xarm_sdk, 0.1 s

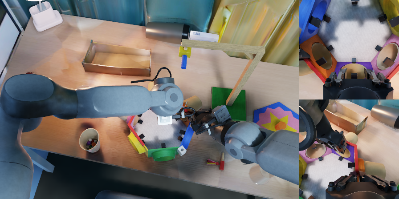R 529 -73 103, 46 48 -75, 72 -69 0, 8. L 552 39 72, 30 9 -95, -29 96 0, 45. Camera 120 -13 1089, 40 7 -91, 18 -98 0
right.set_servo_cartesian([528.6, -73.3, 103.5, 179.6, -41.7, 46.5])
right.set_gripper_position(76)
left.set_servo_cartesian([552.4, 38.8, 71.6, 179.8, 18.2, -163.4])
left.set_gripper_position(425)

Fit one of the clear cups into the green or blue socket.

right.set_servo_cartesian([528.7, -73.3, 103.6, 179.6, -41.6, 46.5])
right.set_gripper_position(0)
left.set_servo_cartesian([528.6, 26.6, 86.6, 180.4, 18.0, -163.9])
left.set_gripper_position(420)
